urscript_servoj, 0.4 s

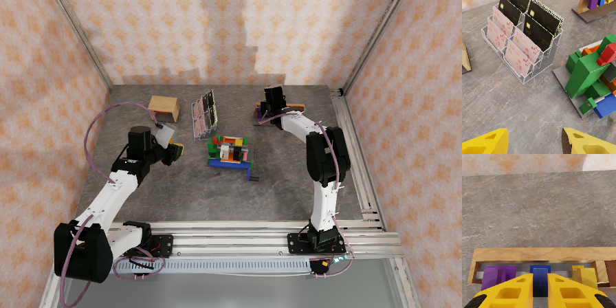R joints 18 118 86 -9 15 14, 544 -175 118, 76 -3 -65, -5 -100 0, 10. L joints -5 62 39 -14 19 13, 320 200 176, 69 -43 -58, -52 -85 0, 38. Camera -164 10 953, 49 -1 -87, -1 -100 1
servoj([0.3081, 2.0661, 1.4979, -0.1646, 0.2675, 0.2422]) # right
rq_move(229) # right
servoj([-0.0871, 1.0846, 0.6856, -0.2401, 0.3277, 0.2288]) # left
rq_move(151) # left

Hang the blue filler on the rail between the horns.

servoj([0.3079, 2.0484, 1.5266, -0.2025, 0.2692, 0.2400]) # right
rq_move(235) # right
rq_move(150) # left
